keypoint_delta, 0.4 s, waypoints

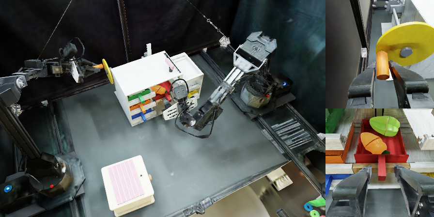R 27 772 623, -43 34 84, 89 -2 46, 36. L -295 714 753, 82 36 45, 48 0 -88, 20. Camera 889, 0 80 59, 100 0 0

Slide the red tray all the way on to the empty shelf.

R500499502504498503496498498 L499492499498498506505497495
